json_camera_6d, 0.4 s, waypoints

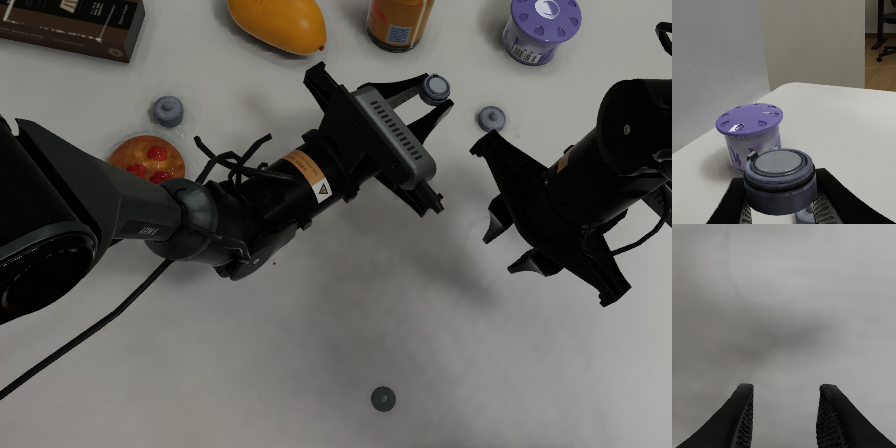R 154 19 681, -23 36 90, 62 77 -15, 26. L 84 -114 704, 75 -54 38, 63 75 -18, 26. Camera 708, 10 -38 -92
{"right": {"position": [0.154, 0.019, 0.681], "rotation": [0.752, -0.525, 0.399, 0.619, 0.771, -0.150], "gripper": 0.026}, "left": {"position": [0.084, -0.114, 0.704], "rotation": [0.184, -0.376, -0.908, 0.634, 0.752, -0.182], "gripper": 0.026}}

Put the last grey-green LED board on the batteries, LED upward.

{"right": {"position": [0.105, 0.114, 0.678], "rotation": [0.310, -0.865, 0.393, 0.934, 0.354, 0.043], "gripper": 0.025}, "left": {"position": [0.082, -0.115, 0.701], "rotation": [0.187, -0.374, -0.908, 0.633, 0.753, -0.180], "gripper": 0.004}}
